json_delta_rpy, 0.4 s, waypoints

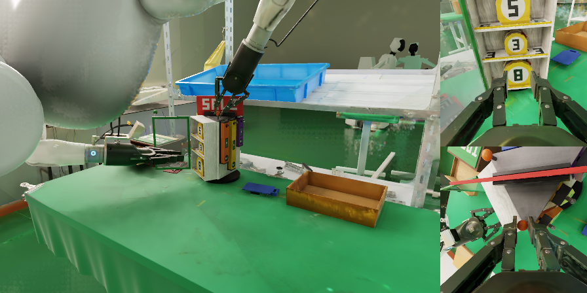R 400 -32 254, 4 51 -86, 38 -80 -46, 16. L 332 85 101, 79 -60 -15, -61 -79 -5, 33. Camera -435 -534 422, 82 49 -28, 51 -86 0

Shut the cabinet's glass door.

{"right": {"position": {"x": -0.2, "y": -0.2, "z": 0.0}, "grip": 0.16}, "left": {"position": {"x": -19.5, "y": 21.4, "z": 48.5}, "rotation": {"roll": 4.7, "pitch": -4.0, "yaw": -17.3}}}
